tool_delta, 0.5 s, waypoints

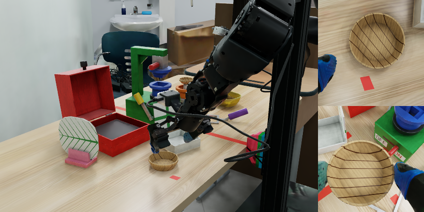R 159 285 1098, -78 57 -24, -29 1 96, 64. L 27 400 812, -34 82 46, 80 0 60, 94. Camera 470, 0 34 94, 100 1 0

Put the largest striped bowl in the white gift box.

R500500500500500500493 L498496547500500500501
